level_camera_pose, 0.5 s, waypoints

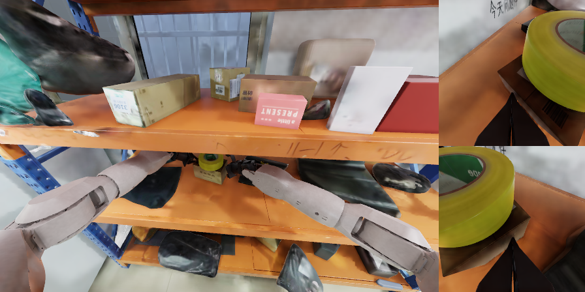R 45 552 598, -44 60 67, 84 0 55, 0. L -138 550 668, 72 60 35, 43 1 -90, 0. Base. Camera 617, 0 55 83, 100 0 0
R511638399456560567584500555000 L466637417572560535543501410000 B500500500

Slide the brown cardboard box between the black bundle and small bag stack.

R515636394454558567583501556015 L462637416574559533541500409015
